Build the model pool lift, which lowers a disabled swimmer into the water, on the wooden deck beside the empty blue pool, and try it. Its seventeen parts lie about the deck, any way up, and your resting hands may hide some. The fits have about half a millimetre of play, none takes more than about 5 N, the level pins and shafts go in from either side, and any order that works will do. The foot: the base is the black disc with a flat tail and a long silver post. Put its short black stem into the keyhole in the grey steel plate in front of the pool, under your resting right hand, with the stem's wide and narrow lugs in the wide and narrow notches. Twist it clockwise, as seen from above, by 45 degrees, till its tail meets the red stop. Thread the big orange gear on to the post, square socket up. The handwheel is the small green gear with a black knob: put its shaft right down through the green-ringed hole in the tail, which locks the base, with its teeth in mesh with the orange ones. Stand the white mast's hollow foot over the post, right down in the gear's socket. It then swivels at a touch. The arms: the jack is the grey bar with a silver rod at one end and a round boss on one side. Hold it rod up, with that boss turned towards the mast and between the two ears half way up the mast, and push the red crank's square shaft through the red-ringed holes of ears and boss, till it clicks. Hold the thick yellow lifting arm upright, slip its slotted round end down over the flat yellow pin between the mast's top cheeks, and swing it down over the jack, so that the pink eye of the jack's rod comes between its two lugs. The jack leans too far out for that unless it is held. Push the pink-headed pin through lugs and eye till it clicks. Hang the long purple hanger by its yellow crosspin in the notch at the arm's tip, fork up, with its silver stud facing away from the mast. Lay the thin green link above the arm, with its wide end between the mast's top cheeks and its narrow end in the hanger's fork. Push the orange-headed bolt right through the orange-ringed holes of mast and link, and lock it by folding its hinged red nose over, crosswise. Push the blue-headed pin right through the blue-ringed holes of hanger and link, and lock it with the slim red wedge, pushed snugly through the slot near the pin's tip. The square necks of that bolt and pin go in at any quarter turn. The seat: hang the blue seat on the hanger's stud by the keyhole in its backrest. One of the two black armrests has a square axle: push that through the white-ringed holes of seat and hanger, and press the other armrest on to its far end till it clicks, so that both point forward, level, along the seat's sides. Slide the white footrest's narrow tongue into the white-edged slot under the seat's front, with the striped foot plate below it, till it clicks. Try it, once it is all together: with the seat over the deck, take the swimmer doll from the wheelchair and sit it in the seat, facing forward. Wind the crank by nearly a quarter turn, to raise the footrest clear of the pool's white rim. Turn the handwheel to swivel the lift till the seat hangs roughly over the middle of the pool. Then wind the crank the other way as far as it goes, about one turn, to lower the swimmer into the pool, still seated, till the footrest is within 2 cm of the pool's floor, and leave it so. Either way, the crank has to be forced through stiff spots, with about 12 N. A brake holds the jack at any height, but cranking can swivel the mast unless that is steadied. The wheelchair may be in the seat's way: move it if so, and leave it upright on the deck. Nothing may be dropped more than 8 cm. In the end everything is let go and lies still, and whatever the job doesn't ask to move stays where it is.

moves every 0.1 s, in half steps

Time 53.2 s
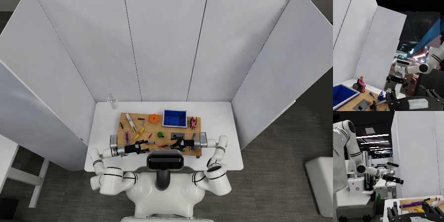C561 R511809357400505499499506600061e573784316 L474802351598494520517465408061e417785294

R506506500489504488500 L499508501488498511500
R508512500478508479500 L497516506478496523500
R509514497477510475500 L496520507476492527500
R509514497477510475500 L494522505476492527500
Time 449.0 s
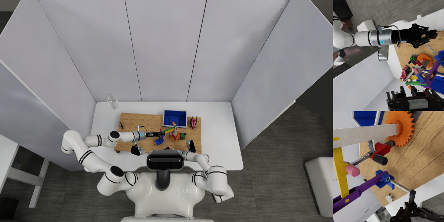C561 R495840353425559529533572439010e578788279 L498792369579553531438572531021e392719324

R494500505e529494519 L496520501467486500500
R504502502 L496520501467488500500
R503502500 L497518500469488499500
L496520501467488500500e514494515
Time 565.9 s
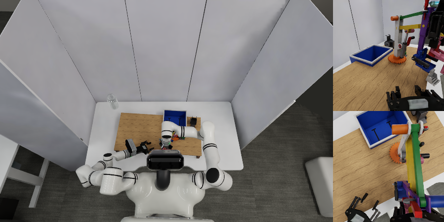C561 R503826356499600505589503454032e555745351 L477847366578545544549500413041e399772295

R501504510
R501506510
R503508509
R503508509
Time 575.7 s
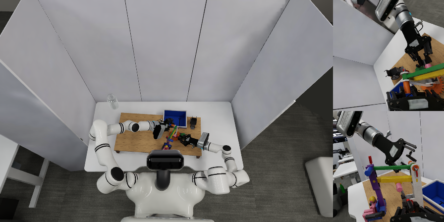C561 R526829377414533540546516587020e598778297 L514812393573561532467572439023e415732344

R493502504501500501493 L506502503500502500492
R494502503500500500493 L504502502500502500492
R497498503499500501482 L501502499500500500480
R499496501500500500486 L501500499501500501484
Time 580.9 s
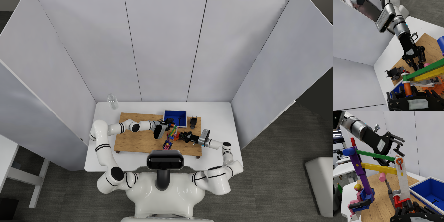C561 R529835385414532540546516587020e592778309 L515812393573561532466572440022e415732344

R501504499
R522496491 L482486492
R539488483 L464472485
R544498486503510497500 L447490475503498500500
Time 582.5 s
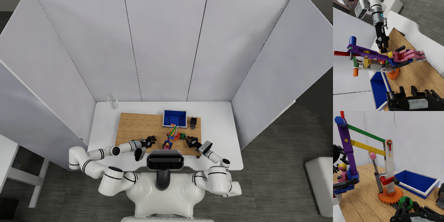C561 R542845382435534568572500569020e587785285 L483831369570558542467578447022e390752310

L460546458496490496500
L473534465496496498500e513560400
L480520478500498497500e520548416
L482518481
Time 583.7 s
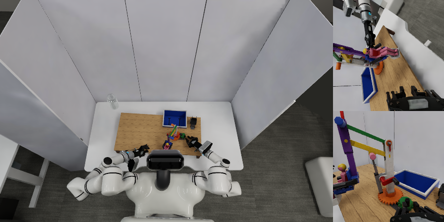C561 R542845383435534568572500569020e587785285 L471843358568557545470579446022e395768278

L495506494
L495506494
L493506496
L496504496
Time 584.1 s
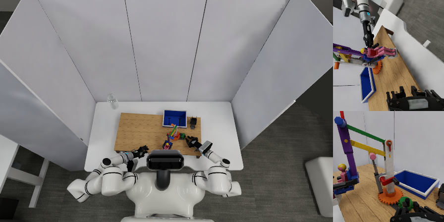C561 R542845383435534568572500569020e587785285 L470844357568557545470579446022e396769277

hold
hold
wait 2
R491502508500498500500
R485506516500496500500
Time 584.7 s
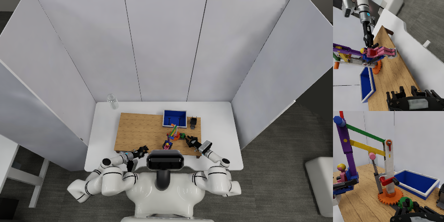C561 R541845384435534567572500570020e587785286 L470844356569557546470579446022e396769276

R484506515
R485504514500496500500
R488504511
R490502510
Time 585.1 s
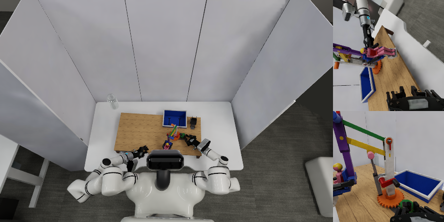C561 R539846386433534566570500571020e586785290 L470844356569557546470579446022e396769276

R491502505
R493504507
R493506507
R491504505
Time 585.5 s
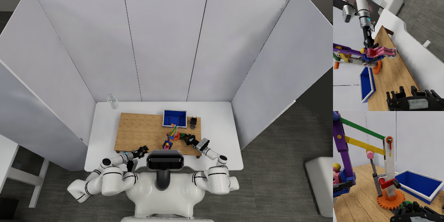C561 R537846387433534566570500571020e585786291 L470844356569557546470579446022e396769276

R494502503499498501493
R497502503499498501493
R500502503500500500482
R499500501500500500486
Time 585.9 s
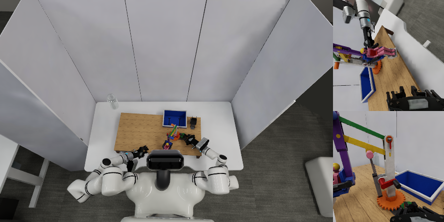C561 R537847388433534566570500571012e585786292 L470844356569557546470579446022e396769276

R499500501500500500488
R499500499500500500488
R499500499500500500488
hold
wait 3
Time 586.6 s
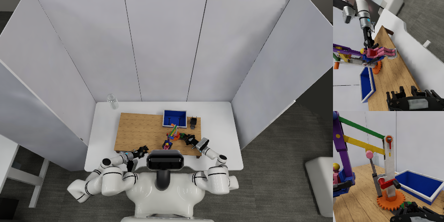C561 R537847388433534566570500571012e585786292 L470844356569557546470579446022e396769276

R500500503
R503500506
R505500509
R505498512
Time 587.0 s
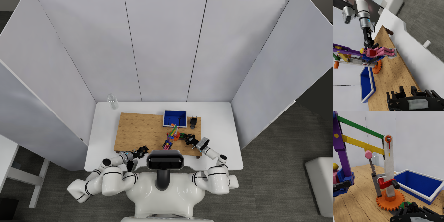C561 R537847389433534566570500571012e585786293 L470844356569557546470579446022e396769276

R504498513
R502498514
R501498516
R498498515
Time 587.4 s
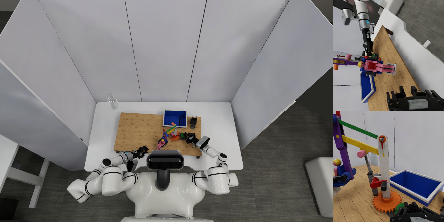C561 R538847391433534566570500571012e585785296 L470844356569557546470579446022e396769276

R494500514
R491500514
R487500515
R484500512
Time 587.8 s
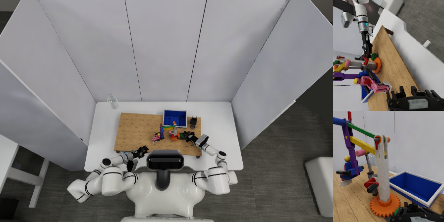C561 R536847394433534566570500571012e584785298 L470844356569557546470579446022e396769276

R480500508
R479500503
R477500496
R479502492
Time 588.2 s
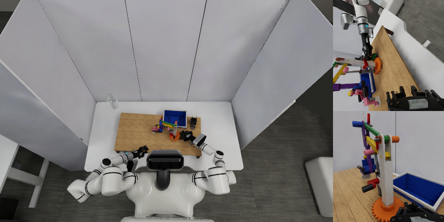C561 R532847395433534566570500571012e583786298 L470844356569557546470579446022e396769276

R482502487
R486502483
R492502480
R497502479
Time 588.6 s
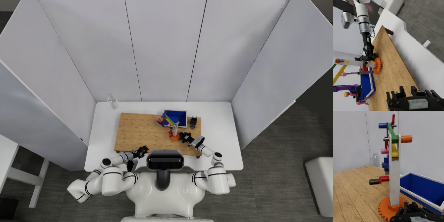C561 R529847392433534566570500571012e582787294 L470844356569557546470579446022e396769276

R501502480e512496483
R505502482e515494486
R509500483
R512502486
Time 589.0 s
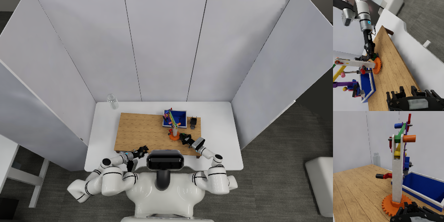C561 R530847388433534566570500571012e584786291 L470844356569557546470579446022e396769276

R512502489
R512500492
R513500493
R513502496
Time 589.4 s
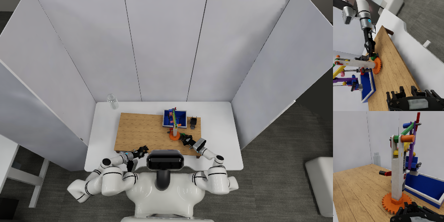C561 R532847387433534566570500571012e585786290 L470844356569557546470579446022e396769276

R514502498
R513502499
R508500500
R506500500
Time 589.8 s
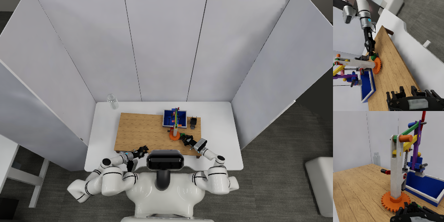C561 R533847387433534566570500571012e585786290 L470844356569557546470579446022e396769276

R504500502
R504500502
R504500502
hold
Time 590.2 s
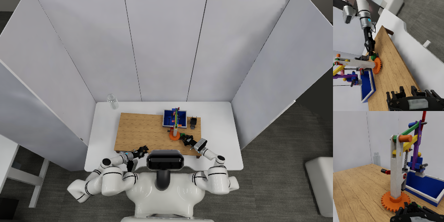C561 R533847387433534566570500572012e585786290 L470844356569557546470579446022e396769276

hold
hold
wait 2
R500500500500500500514
R500500500500500500508
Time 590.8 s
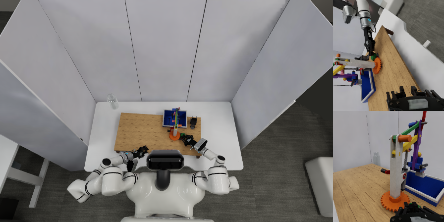C561 R534847387433534566570500571017e585786290 L470844356569557546470579446022e396769276

R501500499500500500506
R502500496
hold
hold
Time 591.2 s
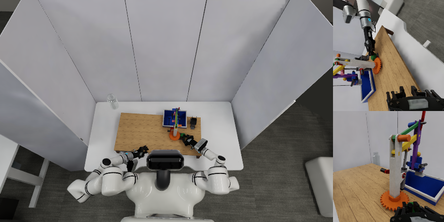C561 R534847386433534566570500571020e586785290 L470844356569557546470579446022e396769277

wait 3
R513490485 L521492519496496496500
R529482470 L542484540489494491500
R526492475 L533484532495498494500
R515480486506494495500 L530484532496500496500
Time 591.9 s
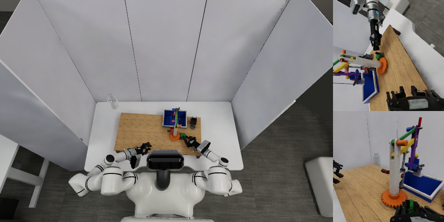C561 R538844383433534566570499572020e589784286 L476842362570556544477577440022e395769285

R506458492512486492500 L541484538489496491500
R512454492513486491500 L545478548492496491500
R506458497515486489500 L545482545490496493500
R497454503515484489500 L548480548489496494500
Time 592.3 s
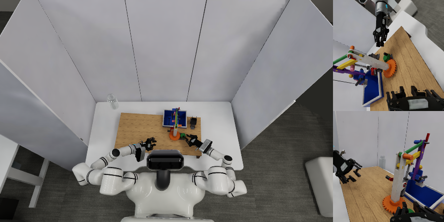C561 R539834382428532562562488578020e594781285 L485839370572555542485572432022e396768298

R494454508515484489500 L545478548492496494500
R494454508516484488500 L545478548492496491500e519494562
R494452508517484486500 L549478547488496490500
R495458510515486489500 L548478540490498490500
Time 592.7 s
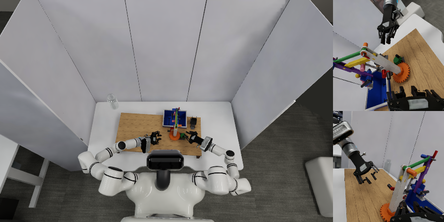C561 R537825383424531557551474582020e598778287 L494834380574554541492567426022e399766312

R495458510516482488500e509492522 L543480537493498493500
R493456510520478487500e510492529 L541484535489496491500
R491470505514486492500 L530486527496498496500
R494474508513486491500 L523490516496498496500
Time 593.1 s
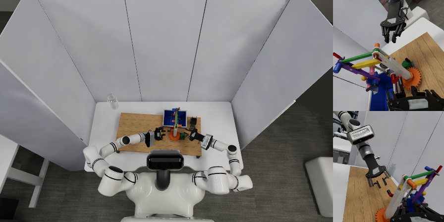C561 R536818385420531551539462584020e600776292 L501832386575553540497563422022e404765320

R493470510519482488500 L523490519494498497500
R495478510513486491500 L518490516
R494484508513486491500 L510494505e507506502
R494482511517482486500 Le503510492
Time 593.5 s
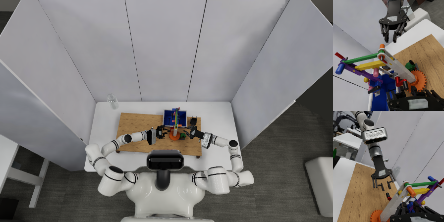C561 R535813386417531545526450582020e602774297 L503831388575553539499561421022e406765322

R495486510513488491500
R497490508513488491500
R496494507515484489500
R495490510513486491500
